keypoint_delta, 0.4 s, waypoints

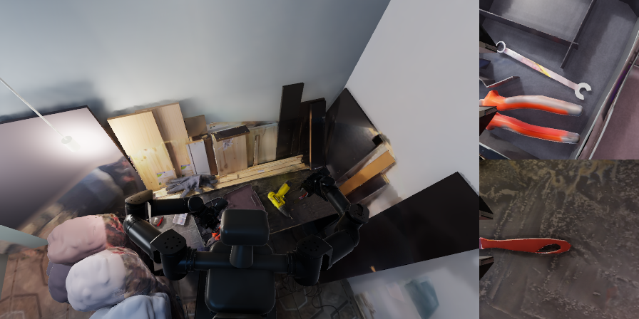R 429 1346 542, 0 100 1, 61 0 -79, 38. L -130 1319 320, -1 100 -1, 80 0 -61, 54. Camera 1393, 2 87 50, 100 -2 0

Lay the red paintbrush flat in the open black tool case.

R507523501499501504502501495 L500500500
